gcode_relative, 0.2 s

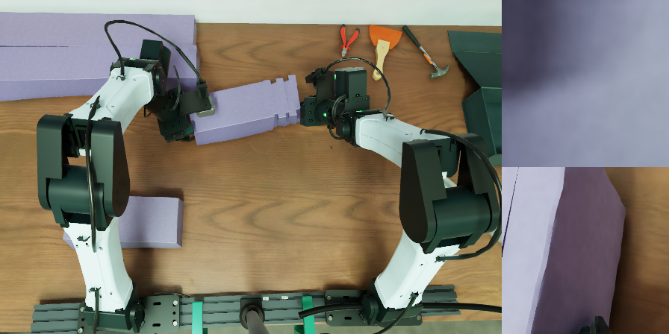R 474 -140 39, 52 41 -75, 23 -91 -35, 0. L 427 153 29, 5 -28 -96, -97 -25 3, 61. Camera 64 30 785, 32 -4 -95, -3 -100 4

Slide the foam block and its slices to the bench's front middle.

T1 G91 G1 X-20.7 Y-6.6 Z0.5 A-0.1 B0.0 C-0.7 S0.1
T2 G91 G1 X-18.3 Y-7.2 Z-0.7 A0.2 B0.3 C-0.8 S61.9
